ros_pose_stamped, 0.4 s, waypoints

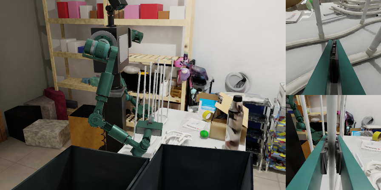R 291 -245 192, -1 100 -2, 100 0 -5, 10. L 262 51 35, 71 -60 -36, -64 -76 0, 0. Base. Head -15 58. Camera 436 -1515 821, -15 93 -34, 99 16 0
right_pose: {position: {x: 0.2910, y: -0.2453, z: 0.1917}, orientation: {x: -0.516, y: -0.493, z: -0.481, w: 0.509}}
right_gripper: {position: 0.0100}
left_pose: {position: {x: 0.2619, y: 0.0511, z: 0.0349}, orientation: {x: 0.775, y: -0.282, z: 0.531, w: 0.196}}
left_gripper: {position: 0.0000}
base: {forward: 0.0000, left: 0.0000, turn_left: 0.000}
head: {pan: -0.259, tilt: 1.012}

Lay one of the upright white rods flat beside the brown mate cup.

right_pose: {position: {x: 0.2929, y: -0.2448, z: 0.2089}, orientation: {x: -0.518, y: -0.491, z: -0.478, w: 0.512}}
right_gripper: {position: 0.0000}
left_pose: {position: {x: 0.2595, y: 0.0529, z: 0.0305}, orientation: {x: 0.785, y: -0.281, z: 0.518, w: 0.189}}
base: {forward: 0.0000, left: 0.0000, turn_left: 0.001}
